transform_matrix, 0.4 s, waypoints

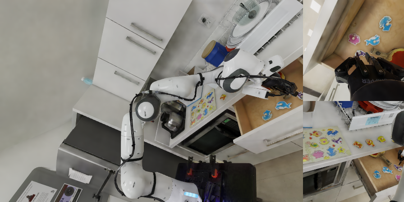R 524 -434 -90, -4 0 -100, 63 78 -2, 32. Camera -26 -774 567, 49 86 -16, 31 -34 -89
matrix: -0.775 0.631 -0.038 0.524 0.631 0.775 0.004 -0.434 0.032 -0.021 -0.999 -0.090; gripper: 0.032

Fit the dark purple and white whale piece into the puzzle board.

matrix: -0.763 0.647 -0.002 0.535 0.647 0.763 0.005 -0.442 0.005 0.002 -1.000 -0.116
